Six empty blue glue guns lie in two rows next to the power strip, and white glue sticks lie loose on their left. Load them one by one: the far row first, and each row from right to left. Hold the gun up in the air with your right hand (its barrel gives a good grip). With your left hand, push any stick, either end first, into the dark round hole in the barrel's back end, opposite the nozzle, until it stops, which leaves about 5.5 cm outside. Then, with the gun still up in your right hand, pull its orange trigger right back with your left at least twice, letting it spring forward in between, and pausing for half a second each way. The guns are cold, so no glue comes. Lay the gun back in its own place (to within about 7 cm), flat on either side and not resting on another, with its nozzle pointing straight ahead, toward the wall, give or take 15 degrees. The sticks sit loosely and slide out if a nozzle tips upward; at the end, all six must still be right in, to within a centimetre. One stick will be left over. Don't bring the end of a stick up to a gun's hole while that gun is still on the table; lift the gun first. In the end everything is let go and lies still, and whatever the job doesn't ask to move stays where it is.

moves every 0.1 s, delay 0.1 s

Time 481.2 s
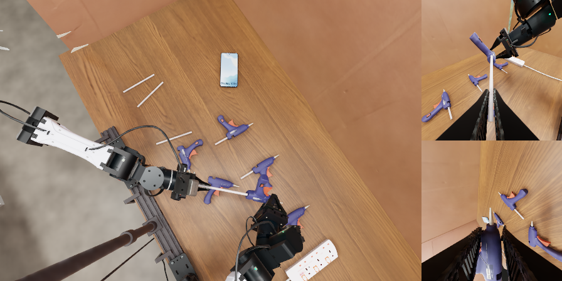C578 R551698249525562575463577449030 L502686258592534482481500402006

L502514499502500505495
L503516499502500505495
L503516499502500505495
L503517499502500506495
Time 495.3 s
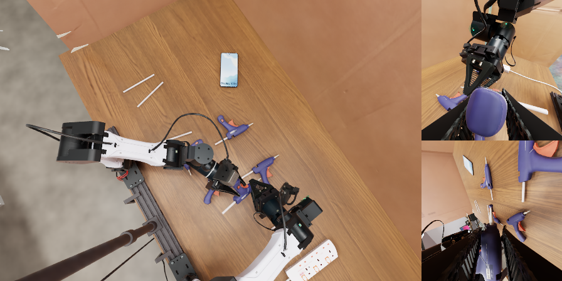C578 R538710261454558567514579441030 L528697256581525447450482416031

L501498502500499499487
L501498502500499499487
L501498502500499499487
L501498501
L501498501
L501498501
L501498501
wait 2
L501499501500500499540
L501499501501500499540
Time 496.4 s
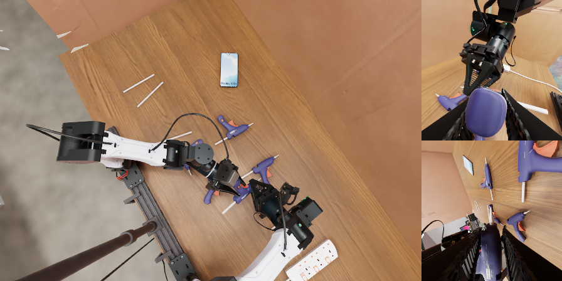C578 R538710261454558567514579441030 L529696256582523447450483415047

L499502499500501501525
L497506498500502503500
L496507498500502503500
L497505498
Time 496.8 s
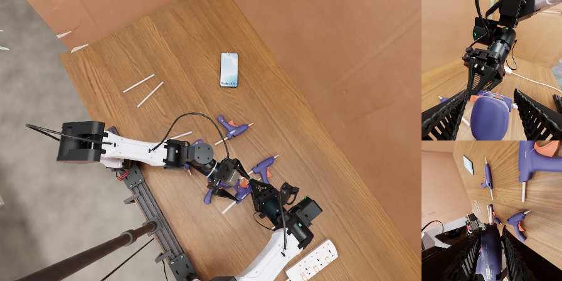C578 R538710261454558567514579441030 L529696257582524448451483415071

L498503499
L498503498
L498502498
L498502499
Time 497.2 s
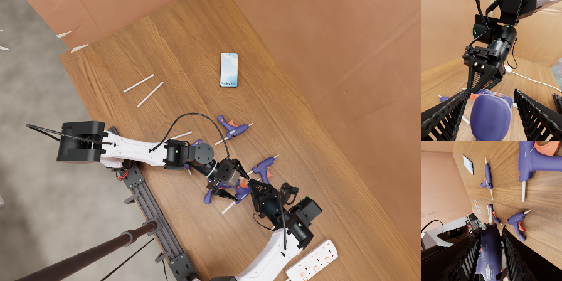C578 R537710261454558567514579441030 L529697256582524448451483415071

L498502499
L499501499500501500460
L499501499500500500460
L499501499500501500467
L500502501501499500485
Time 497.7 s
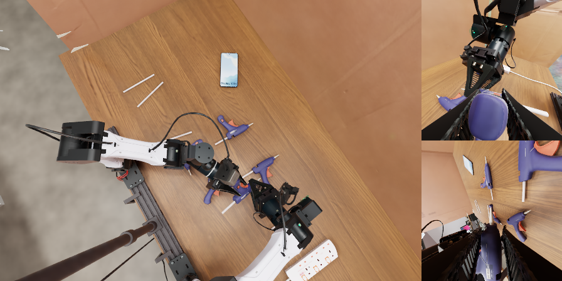C578 R537710261454558567514580441030 L529696256581524446449482416030

L500502502501498500488
L501502502501498500488
L501502502500498500488
L500502502
L500502502
L500502502
L500502502
L500502502
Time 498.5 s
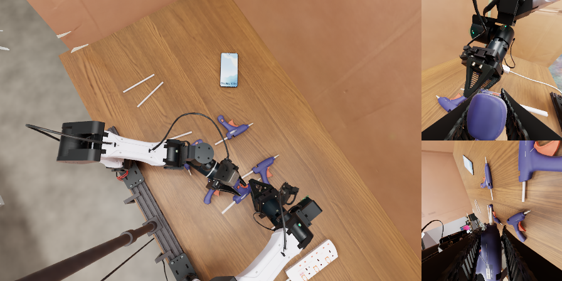C578 R537710261454558567514580441030 L529696256581524446449483416030

L501502502
L500501502
L500501502
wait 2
L500501501500500501540
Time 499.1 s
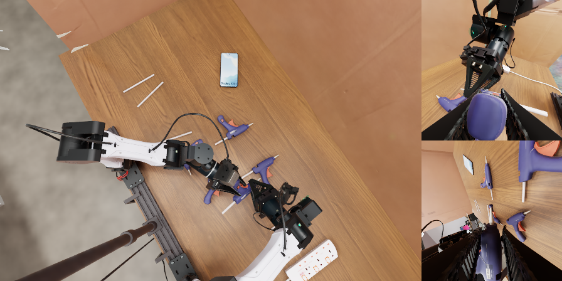C578 R537710261454558567515580441030 L529697256581524447450483415037

L500501501500500501540
L499500498500501500527
L498499495499503500500
L497499495499504500500
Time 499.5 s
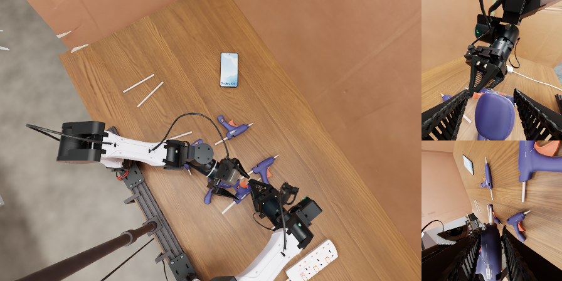C578 R537710261454558567515580441030 L530697257583525450453484413072

L498499496499503500500
L498499495499503500500
L498499496499503500500
L491490502
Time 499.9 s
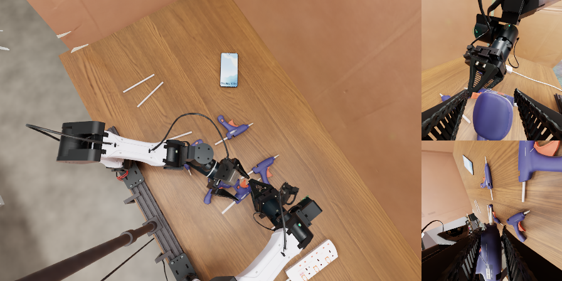C578 R537710261454558567514580441030 L529697257582525448451483415072

L484481508
L478467514500499498500
L476458517501498496500
L476459517501497496500
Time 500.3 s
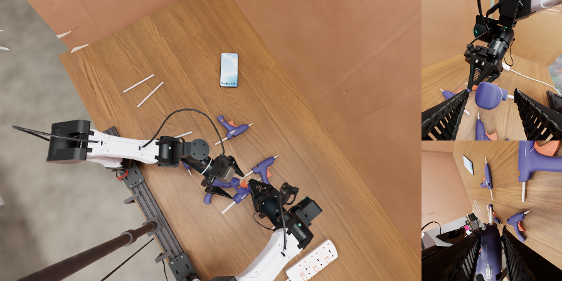C578 R537710261454558567514580441030 L522692260581528448452480414072

R501503494498500498490 L476462520502495497500
R502506487496501496490 L476461522502492497500
R502509482495500494490 L476458524503490496500
R502507485496500493490 L487462519503492494500
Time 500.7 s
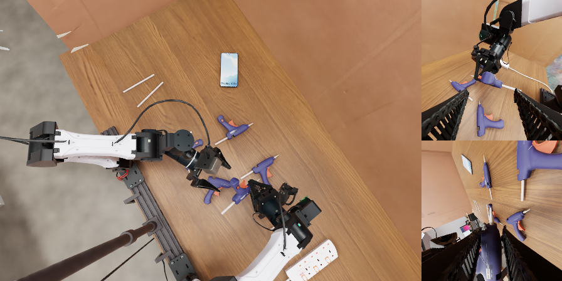C578 R537712259453559565513578439030 L512686265582533453458477412072

R505506480494500489490 L487472524504490494472
R505508474492500486490 L483486529504488497472
R507511468490500484490 L475492534504485498487
R508509475492499486490 L483495525504489498500
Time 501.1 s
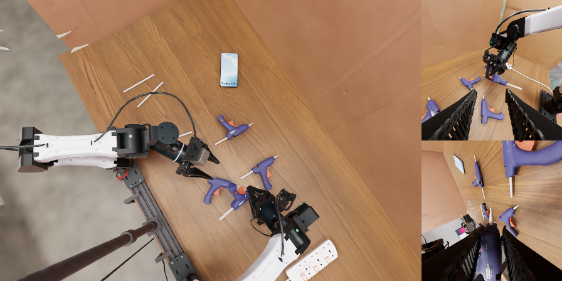C578 R537714252459568561519572433030 L504680273588531463468480407045

R509511475491499486490 L484507525504489500500
R508513472490499485490 L482516528504488502500
R508515466489499483490 L476524533504486504500
R509510474491499485490 L483512524504490501500
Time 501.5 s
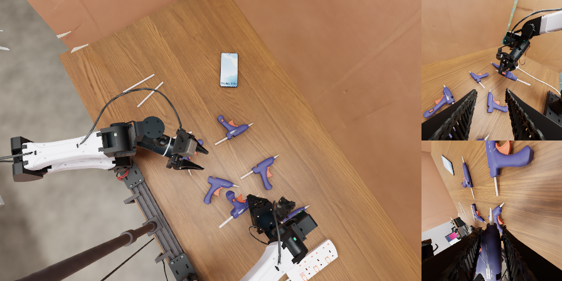C578 R537718245465576556525565428030 L497684280590534472478480405045

R509511473490499485490 L483512523504491501500
R510513471489499484490 L480515525504490502500
R510516465488499483490 L475521529504489503500
R510511473490499486490 L483512519503493501500
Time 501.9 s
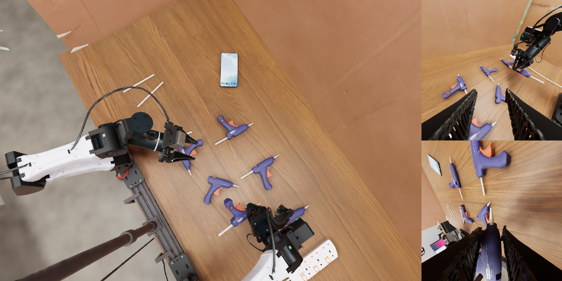C578 R538721238474583549532555423030 L490689288592537485492481402045

R510512472489499486490 L483512518504494501500
R510513470489499485490 L479515520503493502500
R510515464487499483490 L474519525504491502500
R510510472489499486490 L482511516504495500500
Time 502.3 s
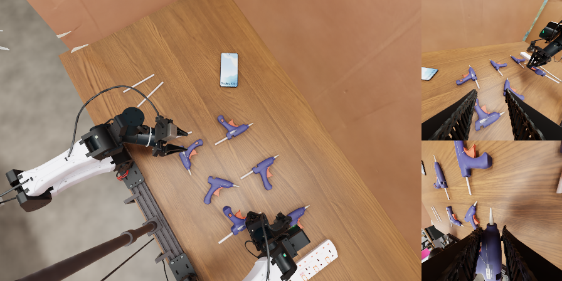C578 R539725231484589542537545419030 L482695296591541497505482402045

R510511472488499486490 L483511514504497500500
R511514470488499485490 L480513517504496501500
R510517464486500484490 L475518522504493502500
R510512470488500487490 L483510513505497501500
